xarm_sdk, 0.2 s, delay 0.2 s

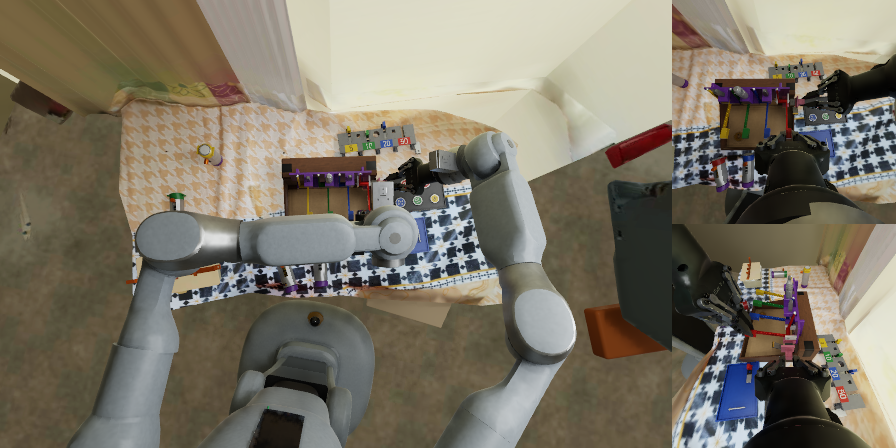R 595 -131 108, -13 61 -78, 98 21 0, 16. L 504 -105 151, 25 5 -97, 21 -98 0, 13. Camera 364 -40 1082, 10 2 -99, 18 -98 0
right.set_servo_cartesian([594.9, -130.9, 108.0, 179.9, -38.6, 102.0])
right.set_gripper_position(132)
left.set_servo_cartesian([504.2, -105.1, 150.6, 179.8, -14.7, 12.2])
left.set_gripper_position(113)

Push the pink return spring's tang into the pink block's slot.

right.set_servo_cartesian([593.9, -127.6, 107.7, 180.0, -38.1, 102.1])
right.set_gripper_position(0)
left.set_servo_cartesian([504.0, -105.0, 150.4, 179.7, -14.7, 12.2])
left.set_gripper_position(76)
